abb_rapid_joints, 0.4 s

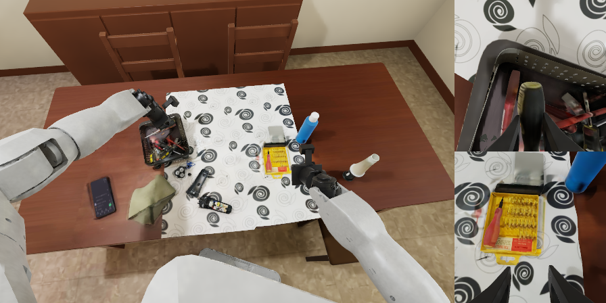R joints -10 -34 47 96 -49 -36 -24, 526 -80 141, 59 26 -77, 40 -92 0, 34. L joints 30 52 -54 -58 28 31 35, 589 494 86, 25 -16 -95, -58 -82 -2, 21. Torso joints -41. Base. Head 17 63. Camera 139 76 920, 43 13 -89, 30 -95 0
T_ROB_R: MoveAbsJ [-10.2,-33.6,47.5,96.3,-48.8,-36.0,-24.1], vmax, fine, tool0;
T_ROB_R: g_MoveTo 34.3;
T_ROB_L: MoveAbsJ [29.9,52.0,-54.2,-57.8,28.1,31.3,34.7], vmax, fine, tool0;
T_ROB_L: g_MoveTo 21.1;
Set_torso [-40.7];
Set_base [0.0,0.0,0.0];
Set_head [17.3,63.2];

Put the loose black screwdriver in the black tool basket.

T_ROB_L: MoveAbsJ [29.9,47.5,-55.2,-50.6,27.6,27.9,34.6], vmax, fine, tool0;
T_ROB_L: g_MoveTo 0.0;
